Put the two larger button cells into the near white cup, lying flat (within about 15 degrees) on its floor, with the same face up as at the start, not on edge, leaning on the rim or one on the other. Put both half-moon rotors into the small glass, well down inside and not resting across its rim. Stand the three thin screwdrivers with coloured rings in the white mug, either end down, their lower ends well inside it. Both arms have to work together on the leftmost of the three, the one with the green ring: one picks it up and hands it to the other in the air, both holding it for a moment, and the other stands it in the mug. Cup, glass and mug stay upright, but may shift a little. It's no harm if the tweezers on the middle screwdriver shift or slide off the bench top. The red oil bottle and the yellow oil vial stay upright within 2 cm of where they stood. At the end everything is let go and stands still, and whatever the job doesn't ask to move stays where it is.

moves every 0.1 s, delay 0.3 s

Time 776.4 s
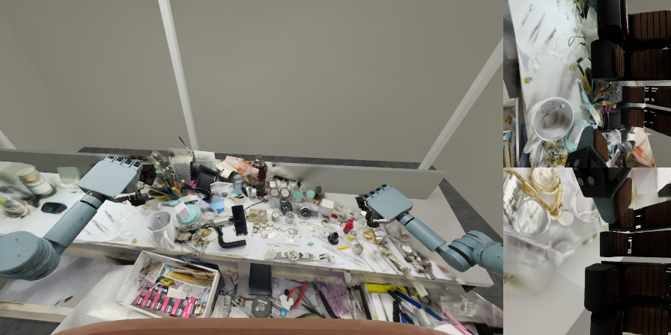C539 R612661380517597518500518402000e642592280 L419611365497597525489475596035e347569280 E500539

R499505499
R499504500
R500504500
R500504499
R500504499
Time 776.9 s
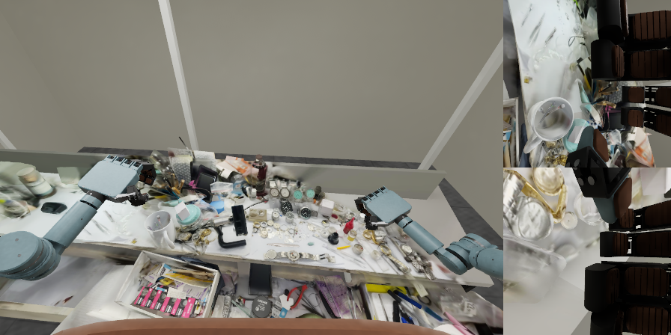C539 R612664380517597518499518402000e640594280 L419611365497597525489475596035e347569280 E500539

hold
R499502500
R499502500
R500503500
R500503500
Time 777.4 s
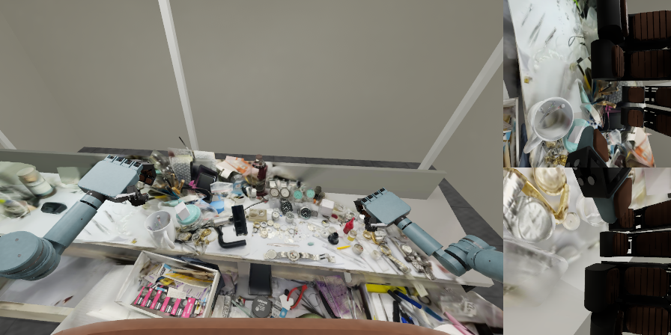C539 R612665380517597518499518402000e639595281 L419611365497597525489475596035e347569280 E500539

R500503500
R500503500
R500503500
R500502500
R500502499
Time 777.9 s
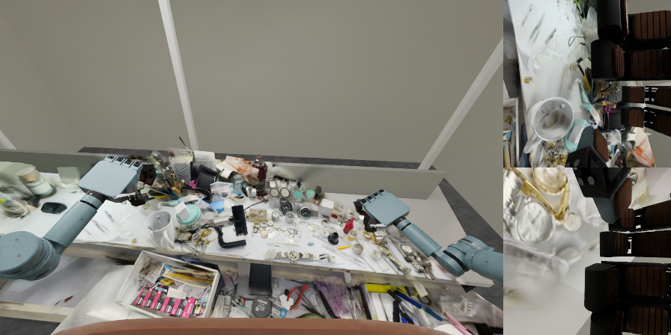C539 R612667380517597518499518402000e637596281 L419611365497597525489475596035e347569280 E500539

R500503499
R500503500
hold
hold
hold
